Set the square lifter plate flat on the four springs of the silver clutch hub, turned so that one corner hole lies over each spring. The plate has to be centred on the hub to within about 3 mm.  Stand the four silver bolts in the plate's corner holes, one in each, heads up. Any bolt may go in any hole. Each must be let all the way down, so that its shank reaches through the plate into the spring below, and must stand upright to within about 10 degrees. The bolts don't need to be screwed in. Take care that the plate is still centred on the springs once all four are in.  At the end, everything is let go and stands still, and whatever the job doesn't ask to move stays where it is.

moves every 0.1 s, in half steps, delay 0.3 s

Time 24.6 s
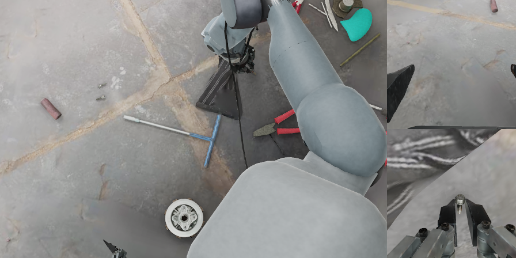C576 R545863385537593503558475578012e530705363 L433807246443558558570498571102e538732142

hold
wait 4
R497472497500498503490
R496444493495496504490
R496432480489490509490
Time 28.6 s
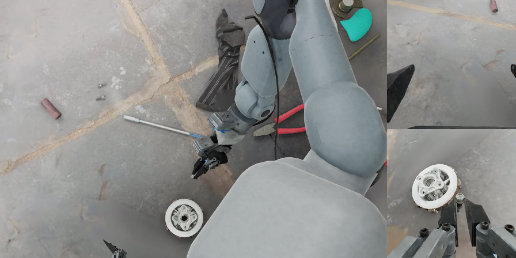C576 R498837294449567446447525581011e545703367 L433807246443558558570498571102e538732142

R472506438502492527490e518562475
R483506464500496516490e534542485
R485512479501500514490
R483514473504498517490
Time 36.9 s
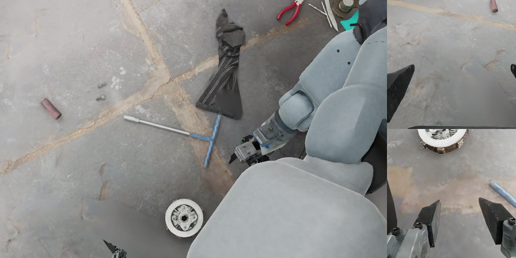C576 R529839302456583467447505585045e597699360 L433807246443558558570498571102e538732142

R557498547512508480495
R555498545512508480495
R555498545509508480500
R554498546509508480500
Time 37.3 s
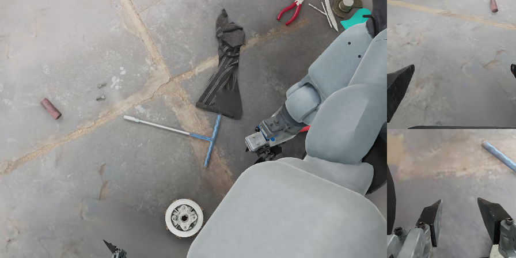C576 R541839311468592476452506588041e602692359 L433807246443558558570498571102e538732142

R554498549512508480500
R554498546512508480495
R554498546510508481495
R554498549512508483500
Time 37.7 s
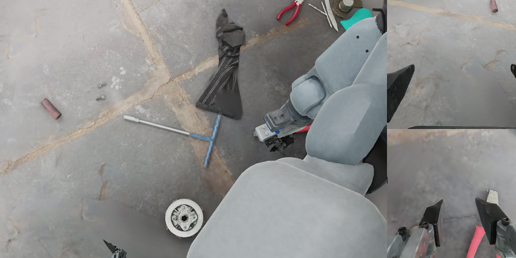C576 R553839320482597484458507590038e605687358 L433807246443558558570498571102e538732142

R555498551512508480500
R555504551512508480500
R553510552512508480500
R558520551513508479500
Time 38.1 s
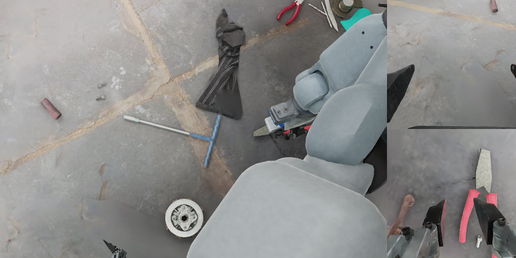C576 R565839329496600492463506593033e606684357 L433807246443558558570498571102e538732142

R551528549512508480500
R543534540510506481500
R538534533510506484500e488538502
R529530525508506488500e492534499
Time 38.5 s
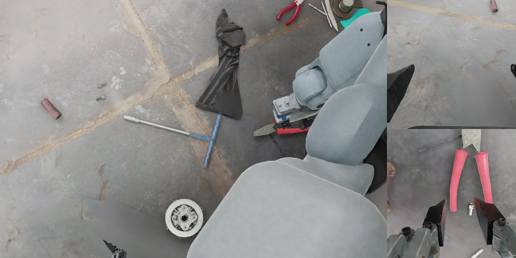C576 R576841338511599500469503595033e605686357 L433807246443558558570498571102e538732142

R520518517505504493500
R514516514503502495500
R514518514503502495500
R513518513503502495500
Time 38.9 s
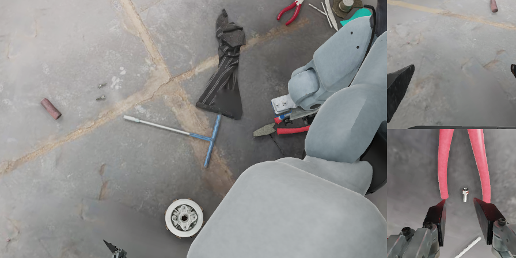C576 R583847343521598505473501596033e603692358 L433807246443558558570498571102e538732142

R513514513
R512512511503502497500
R510512510
R509512508502502496500
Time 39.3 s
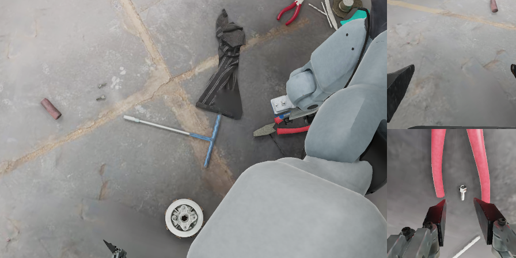C576 R585850345524597507473500596033e601695358 L433807246443558558570498571102e538732142

R510512510e482510507
R508508506e484504508
R505502509
R501500507
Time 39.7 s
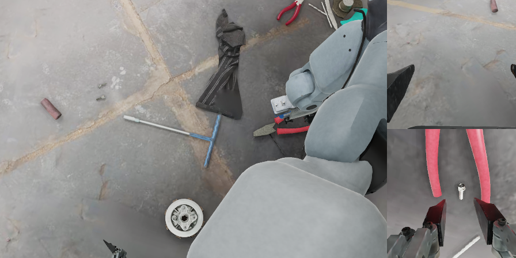C576 R587853346526596507475500597033e600697359 L433807246443558558570498571102e538732142

R499502506
R499502506
R499500506
hold
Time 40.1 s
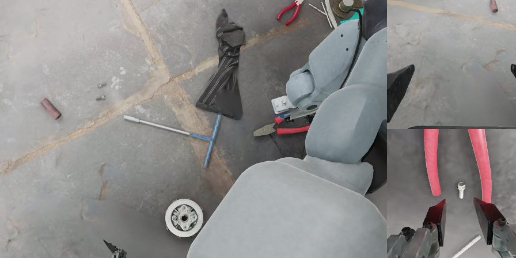C576 R587853346526596507474500597033e598697360 L433807246443558558570498571102e538732142

hold
hold
hold
R504516502502500499488
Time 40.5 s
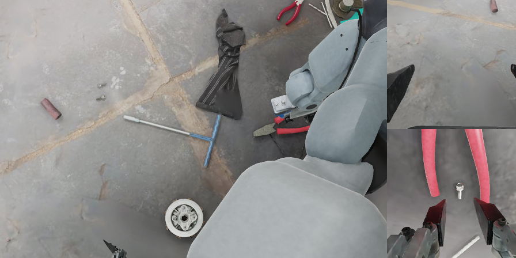C576 R587853347526596508475499597033e598698360 L433807246443558558570498571102e538732142

R507530505502500499488
R507528502499500498492
R508522501
R504520499
R503520497
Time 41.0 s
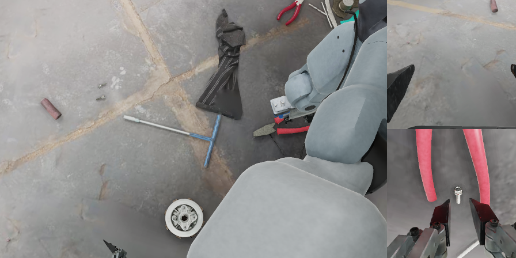C576 R587857348526596508475499597022e597700360 L433807246443558558570498571102e538732142

R504516499
R505514496e479508507
R503514495e475510508
R498512501
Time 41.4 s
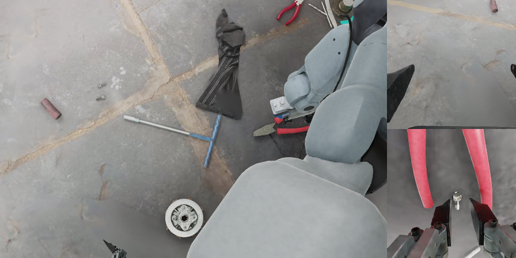C576 R588861348527596508475499597022e594703360 L433807246443558558570498571102e538732142

R498508504
R498506501
R499504498500500500485
R500502497500500500485
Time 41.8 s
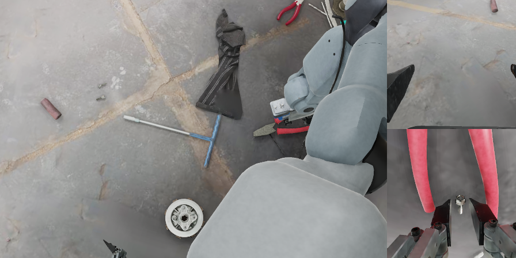C576 R589863348527596508475499597022e591705361 L433807246443558558570498571102e538732142

R500500497500500500491
hold
hold
hold
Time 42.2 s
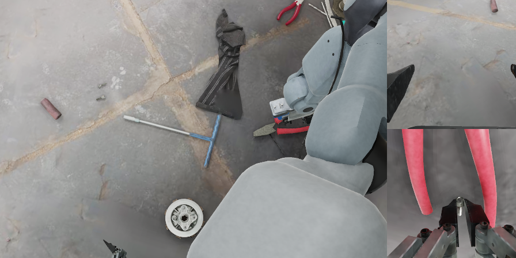C576 R588864348527596508475499597010e591705361 L433807246443558558570498571102e538732142

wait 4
R496472495500500503500
R493446495498498504500
R484436490495496512500
R471438477491494518500
R470440470490494519500
R463444468490494519500
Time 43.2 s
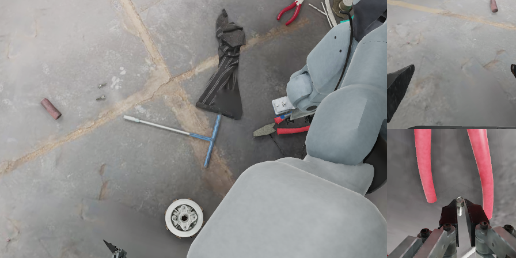C576 R588857347524597507474499597010e595699360 L433807246443558558570498571102e538732142

R461452465490494519500
R454458460490494519500
R452466457490494519500
R449474457491494520500
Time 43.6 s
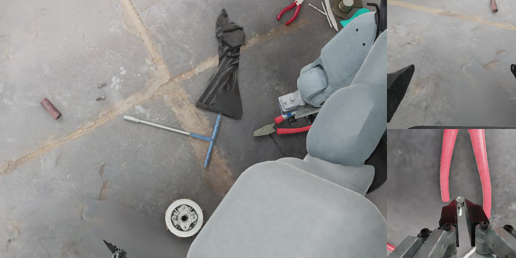C576 R581846342511599501469502595010e603687358 L433807246443558558570498571102e538732142

R449484457493494519500
R452490454491494518500
R452494451490494519500
R449498451490494519500
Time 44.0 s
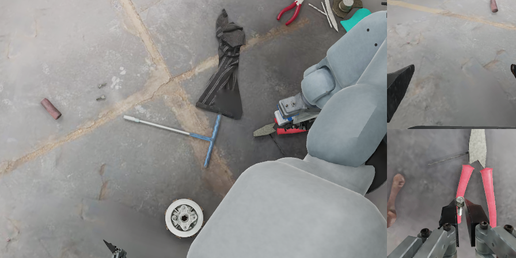C576 R571839333497600494465504594010e607682356 L433807246443558558570498571102e538732142

R449500451491492518500
R449500451491492518500
R452500451490494519500
R453500453491494518500
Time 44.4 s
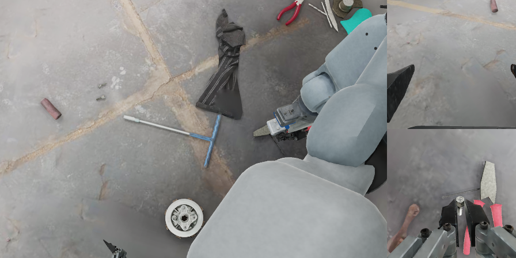C576 R560838323484598487460505592010e606684357 L433807246443558558570498571102e538732142

R454502457491492518500
R450502456491492518500
R454504457493494516500
R453502456491492518500
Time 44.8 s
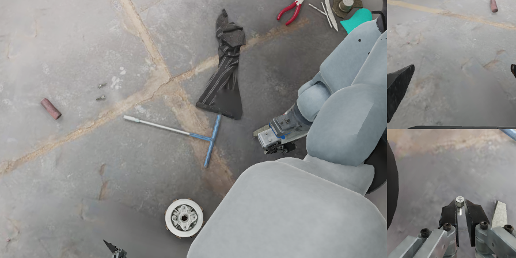C576 R549838313471593479455506589010e603688358 L433807246443558558570498571102e538732142

R456502456491492518500e493534498
R453502459491494518500e492536496
R453502456491494518500
R450504458491492518500
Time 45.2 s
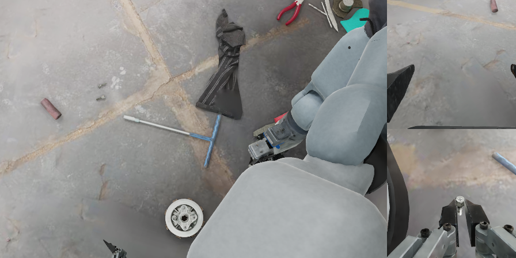C576 R538838303460587471450505586010e599694360 L433807246443558558570498571102e538732142

R453504459491494518500
R451504460493494519500
R453504459491492518500
R451504460491492518500
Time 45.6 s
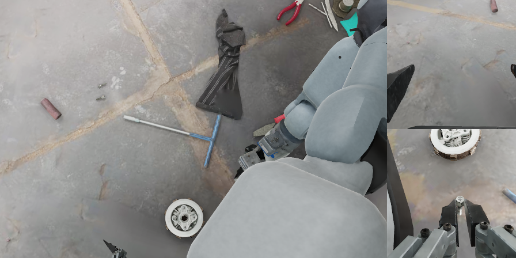C576 R527837293450579463445505584010e596702359 L433807246443558558570498571102e538732142

R451504460493494519500
R453504459494494518500e484546484
R453504459493494516500e486546483
R451502460491494518500
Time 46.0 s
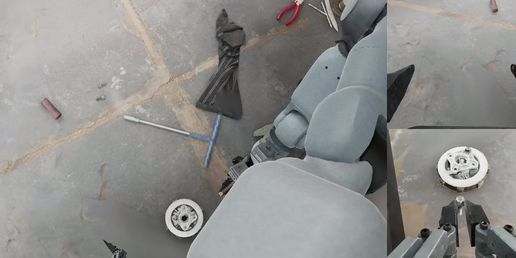C576 R516837283442568455441503581010e590711359 L433807246443558558570498571102e538732142

R451506460493492519500
R453510461493492519500
R473510480496496511500
R477516485498498507500
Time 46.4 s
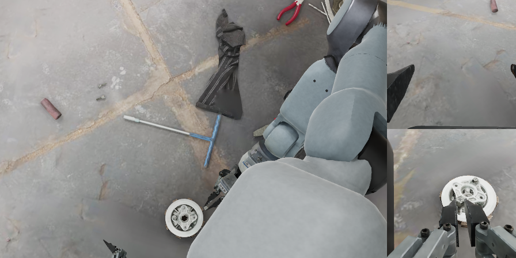C576 R506837273436557448437500578010e586721356 L433807246443558558570498571102e538732142

R473518480496496511500
R468514474495496512500
R486514493
R493518498500498503500e503518485
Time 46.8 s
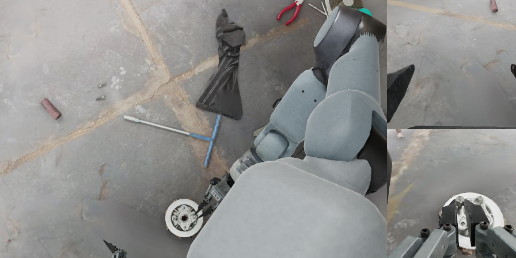C576 R499838267433548444435497576010e581728353 L433807246443558558570498571102e538732142

R491518495501498504500e502520483
R489518493500498503500
R492516496500498503500
R493516498500500503500
